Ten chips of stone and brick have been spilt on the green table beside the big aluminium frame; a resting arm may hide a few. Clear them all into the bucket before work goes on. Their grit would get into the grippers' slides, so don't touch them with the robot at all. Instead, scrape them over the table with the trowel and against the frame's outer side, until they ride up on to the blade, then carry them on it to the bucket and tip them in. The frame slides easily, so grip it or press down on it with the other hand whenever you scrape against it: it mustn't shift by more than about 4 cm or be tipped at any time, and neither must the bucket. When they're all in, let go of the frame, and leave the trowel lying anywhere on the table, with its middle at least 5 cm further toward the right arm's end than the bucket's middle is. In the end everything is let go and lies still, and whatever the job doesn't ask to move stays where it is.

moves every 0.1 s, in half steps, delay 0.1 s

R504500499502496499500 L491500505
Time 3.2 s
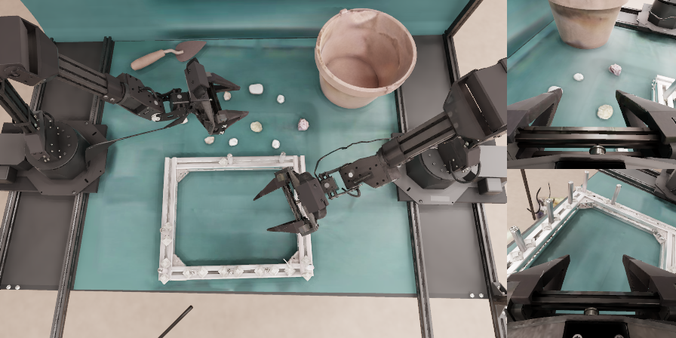C573 R508703286414539468459482589070 L498699359590532529532494405069

R509498498505490496500 L479502510498498501500
R517494496508480491500 L457500527494494502500
R523488496511472488500 L439492540491492502500
R527484495514468485500 L421492553490490504493
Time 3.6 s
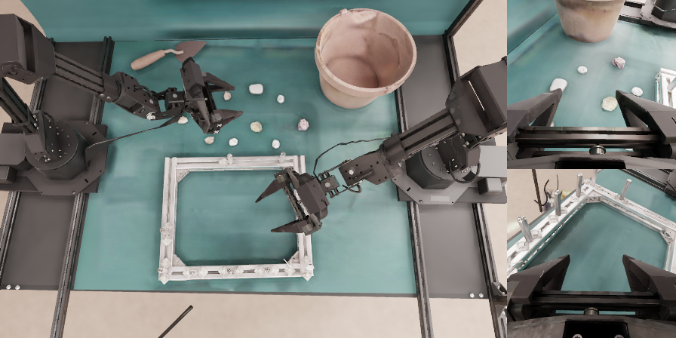C573 R511704285420546460448481583070 L492701362589535529534492406069

R529484494517466486500 L413492555490490504493
R525480492518464490500 L410496555490490506492
R521478490518464493500 L408498553490492506500
R519478491516464491500 L410498552490492506494
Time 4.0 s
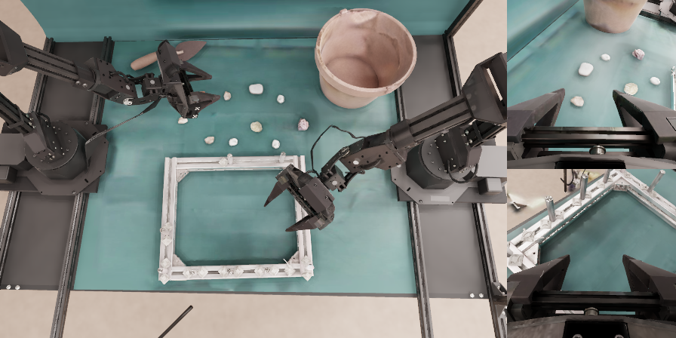C573 R518704284436558450430483569070 L476701372586541532540487409060

R520480493516462491500 L407500552491492508500
R520484493519460491500 L407500552491492508495
R520488493518460490500 L406502553491492508500
R520494493518460490500 L409504550491492508495
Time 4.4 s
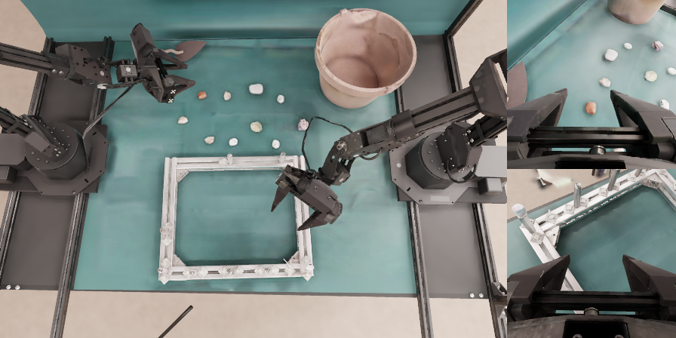C573 R523704283452567444417485553070 L462701380582546533545483412054

R523498493515460490500 L412508548491492508500
R523502493516462488494 L416510547492494507500
R522506494515462487494 L419512544492494507500
R523508493517462486495 L423514546491494505500
